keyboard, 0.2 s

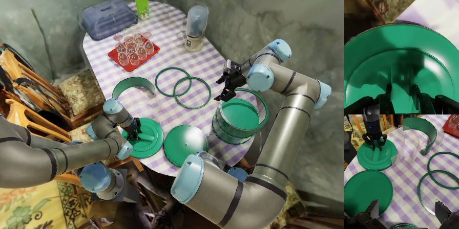R 203 734 503, -49 87 8, 17 0 99, 88. L -184 1044 414, 26 97 -5, 21 -1 98, 35. Camera 1071, 0 89 46, 100 0 0

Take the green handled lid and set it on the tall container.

L> a1 r12 s1 x35
